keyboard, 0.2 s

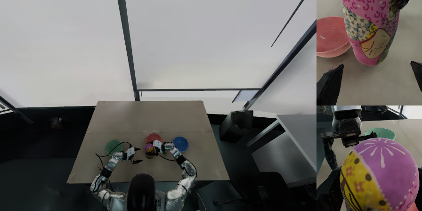R -60 912 368, -97 25 5, 6 1 100, 67. L -115 961 341, 88 41 25, 28 -1 -96, 81. Camera 1077, 1 76 65, 100 -2 0

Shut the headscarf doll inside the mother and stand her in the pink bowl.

R> d8 r32 w33 e10 x13
